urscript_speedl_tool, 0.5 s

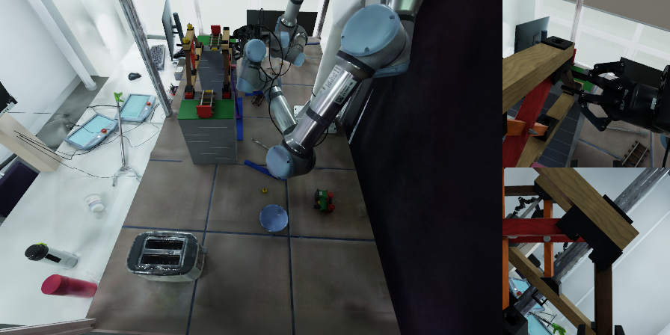R -113 583 1257, -100 1 -3, -3 -69 72, 28. L -25 561 1087, -16 48 87, 93 -23 30, 34. Camera 1019, 1 82 57, 100 -1 0

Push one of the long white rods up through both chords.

speedl(in_tool([0.000, 0.001, -0.034, 0.00, 0.00, 0.00]), a=5) # right
rq_move(175) # right
speedl(in_tool([0.000, 0.000, 0.000, 0.00, 0.00, 0.00]), a=5) # left
rq_move(157) # left
